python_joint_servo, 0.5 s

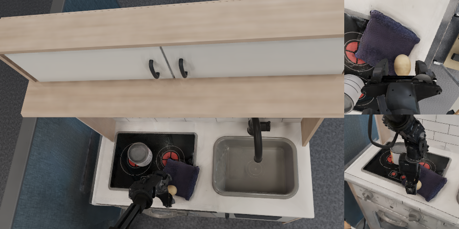R joints -5 11 38 4 41 -116, 259 -27 36, 2 0 -100, -95 -30 -2, 56. Camera 156 -246 951, 34 23 -91, 11 -97 -21
arm.servo_j([-0.095, 0.194, 0.659, 0.070, 0.710, -2.024])
arm.gripper.move(0.056)

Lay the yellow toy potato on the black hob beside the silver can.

arm.servo_j([-0.092, 0.212, 0.661, 0.070, 0.693, -2.024])
arm.gripper.move(0.052)
